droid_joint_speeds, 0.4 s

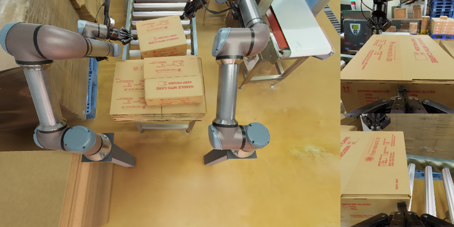R joints 88 -31 38 -86 -45 74, 825 -104 993, -11 71 -69, 99 17 1, 1. L joints 81 -49 99 -175 -148 -127, 668 205 977, 17 -88 -44, -98 -17 -2, 0. Camera -182 -2 1822, 36 -1 -93, -2 -100 0

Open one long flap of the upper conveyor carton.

[0.01, 0.00, 0.01, -0.01, 0.00, 0.01, 1.00, -0.01, 0.00, -0.01, -0.01, 0.01, -0.02, 1.00]
